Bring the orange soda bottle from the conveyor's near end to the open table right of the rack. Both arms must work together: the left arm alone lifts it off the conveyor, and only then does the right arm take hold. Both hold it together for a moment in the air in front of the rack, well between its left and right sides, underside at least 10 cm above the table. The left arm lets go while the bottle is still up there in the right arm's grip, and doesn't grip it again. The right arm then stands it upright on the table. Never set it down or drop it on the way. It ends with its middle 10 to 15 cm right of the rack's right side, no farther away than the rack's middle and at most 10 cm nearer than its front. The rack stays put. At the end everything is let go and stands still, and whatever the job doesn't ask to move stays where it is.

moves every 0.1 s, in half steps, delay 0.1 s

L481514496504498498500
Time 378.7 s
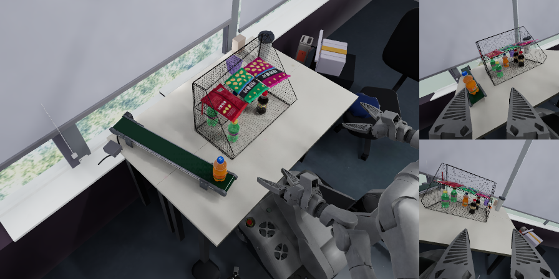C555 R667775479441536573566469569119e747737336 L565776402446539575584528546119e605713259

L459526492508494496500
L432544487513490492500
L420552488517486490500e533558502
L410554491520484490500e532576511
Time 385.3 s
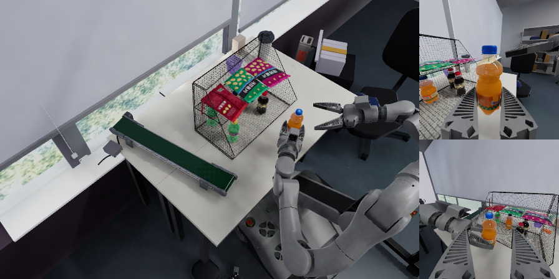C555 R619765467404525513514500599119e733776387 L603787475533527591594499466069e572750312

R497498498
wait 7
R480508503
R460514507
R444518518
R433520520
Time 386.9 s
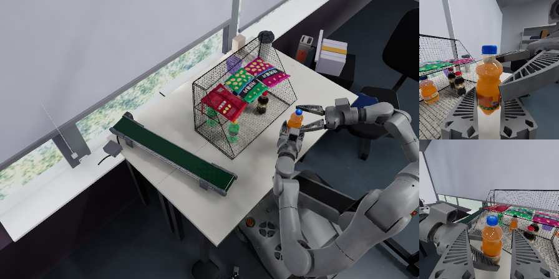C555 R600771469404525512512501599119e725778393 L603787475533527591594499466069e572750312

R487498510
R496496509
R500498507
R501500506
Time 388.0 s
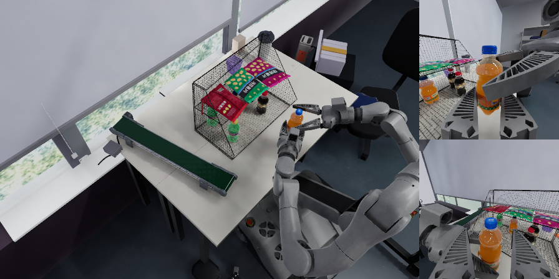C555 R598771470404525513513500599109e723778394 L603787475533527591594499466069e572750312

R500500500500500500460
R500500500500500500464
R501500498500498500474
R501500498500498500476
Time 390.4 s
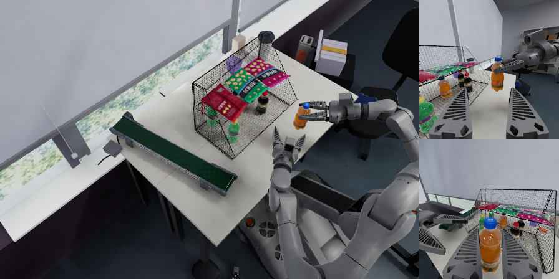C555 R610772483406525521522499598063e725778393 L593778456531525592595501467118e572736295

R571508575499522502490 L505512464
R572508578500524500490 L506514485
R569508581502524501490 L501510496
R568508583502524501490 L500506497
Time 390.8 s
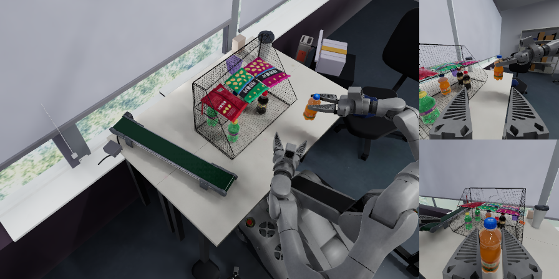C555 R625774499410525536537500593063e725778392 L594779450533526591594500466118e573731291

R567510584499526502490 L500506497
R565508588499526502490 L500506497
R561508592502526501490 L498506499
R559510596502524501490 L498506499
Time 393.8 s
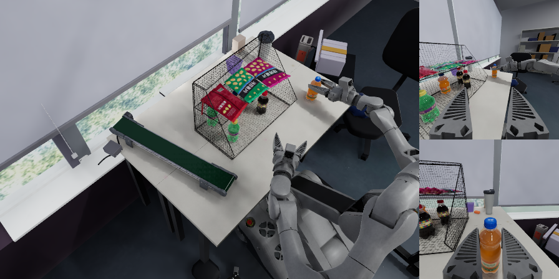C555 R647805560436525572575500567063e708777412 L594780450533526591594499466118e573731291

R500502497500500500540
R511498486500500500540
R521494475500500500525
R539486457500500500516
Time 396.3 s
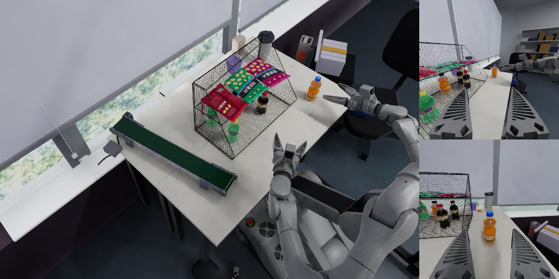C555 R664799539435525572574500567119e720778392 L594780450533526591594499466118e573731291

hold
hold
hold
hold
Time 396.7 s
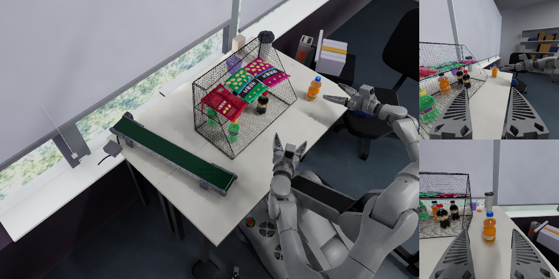C555 R664799539435525572574500567119e720778392 L594780450533526591594499466118e573731291

done
